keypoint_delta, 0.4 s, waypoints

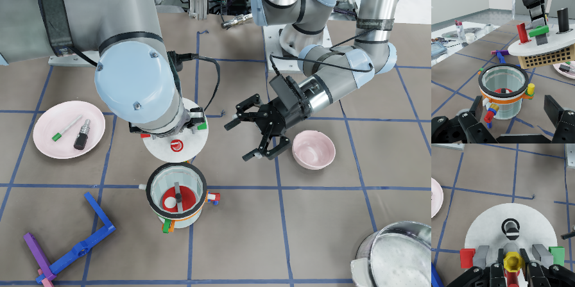R -57 528 341, 5 91 40, 99 -11 13, 24. L 75 596 347, -82 41 -40, -45 -2 89, 82. Camera 801, 5 86 50, 100 -5 0

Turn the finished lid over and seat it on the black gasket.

R509554478515516399464525407 L500500500502500496498500504
